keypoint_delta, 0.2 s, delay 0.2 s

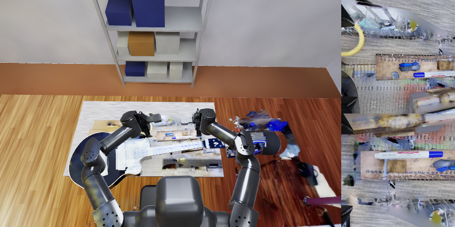R 206 1168 500, -3 100 1, -5 -1 100, 107. L -112 1148 484, 33 94 5, 11 1 -99, 107. Camera 1257, 2 88 47, 100 -2 0

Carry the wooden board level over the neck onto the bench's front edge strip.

L510513492496499491503501501
